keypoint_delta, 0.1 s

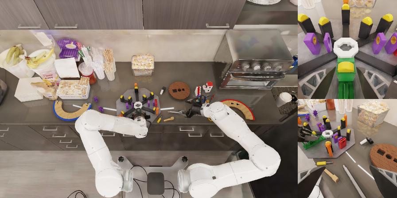R 219 1059 580, -62 62 49, 62 0 79, 78. L -78 1188 602, -9 66 75, 99 1 12, 38. Camera 1234, 0 86 51, 100 1 0

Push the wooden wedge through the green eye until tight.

R490501503539519520484512462 L502475485539500504460499495
